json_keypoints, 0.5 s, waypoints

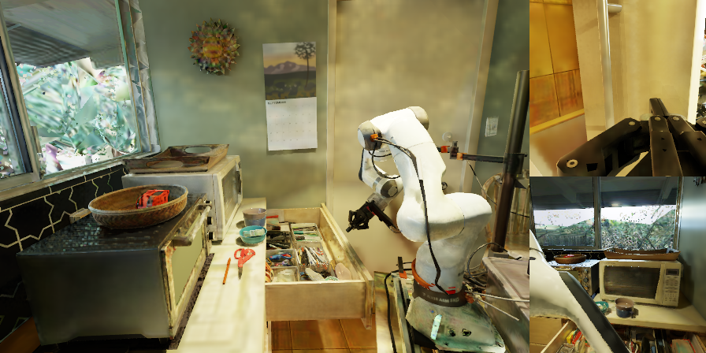R 265 -490 176, 64 27 -71, 68 23 70, 0. Camera 196 762 740, 37 -90 -22, -93 -37 -4
{"arm": {"points": [187.7, -522.7, 261.1, 258.4, -492.0, 168.6, 271.9, -487.4, 182.6]}}

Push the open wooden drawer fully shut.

{"arm": {"points": [203.8, -532.9, 239.2, 276.5, -505.0, 147.4, 289.9, -500.0, 161.8]}}
